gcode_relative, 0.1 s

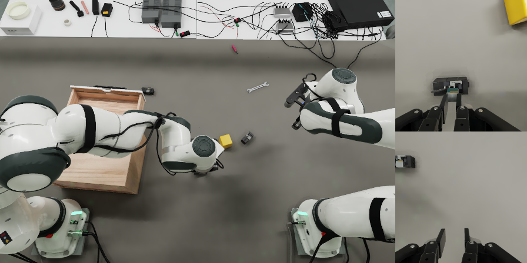R 371 -460 152, 0 0 -100, 72 -70 0, 31. L 186 -47 63, 2 -1 -100, 2 -100 1, 16. Camera -54 -17 1074, 39 -1 -92, 0 -100 1

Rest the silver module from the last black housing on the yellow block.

T1 G91 G1 X0.0 Y0.0 Z0.0 A0.0 B0.0 C0.0 S31.1
T2 G91 G1 X9.4 Y-7.4 Z5.3 A0.0 B0.0 C0.0 S0.0
